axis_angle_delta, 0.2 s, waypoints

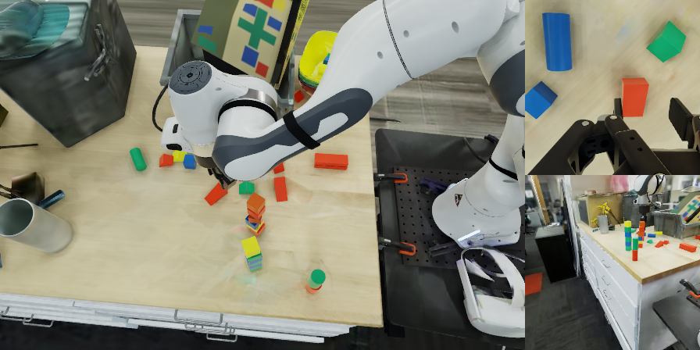R 645 1 82, -2 0 -100, -70 72 1, 49. Camera 508 364 824, 4 -45 -89, -100 -8 0

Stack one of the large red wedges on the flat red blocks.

position: 0.8 0.7 -0.8; rotation: -0.09 -0.33 0.94 2.1; gripper: 4.8
